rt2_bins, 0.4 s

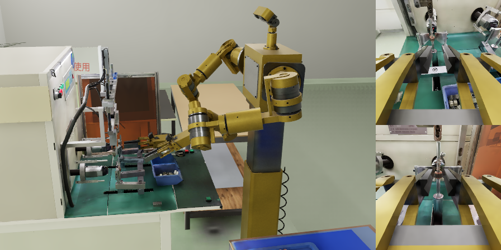R 625 -137 119, 100 2 -6, 2 -100 1, 22. L 521 119 161, 89 -4 -46, -6 -100 -2, 22. Camera 513 1776 917, -10 -93 -34, -99 10 0

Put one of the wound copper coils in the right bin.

0 128 128 128 128 128 128 190 136 132 122 128 123 134 191
